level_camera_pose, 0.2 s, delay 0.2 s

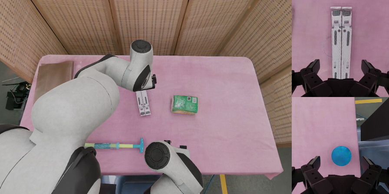R 114 755 5, 24 97 -2, -8 0 -100, 83. L -10 760 361, 0 100 0, -98 0 -18, 85. Camera 877, 1 93 37, 100 -2 0
R528689251524597498492500400083 L498690340500600500402500482085

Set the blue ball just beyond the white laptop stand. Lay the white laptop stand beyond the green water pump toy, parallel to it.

R529697251 L497699341500600500402500482085
